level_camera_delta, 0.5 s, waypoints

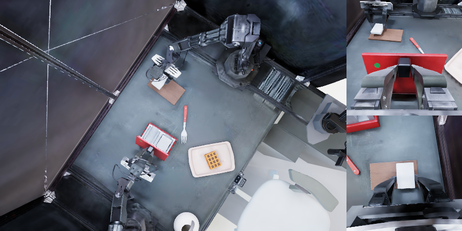R -68 1139 260, -33 83 -44, -78 2 63, 53. L -111 1018 -86, 44 49 75, 86 -1 -50, 22. Camera 1182, -1 100 7, 100 1 0

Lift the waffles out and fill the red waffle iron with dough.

R493449427501498503460 L499502499501501501478
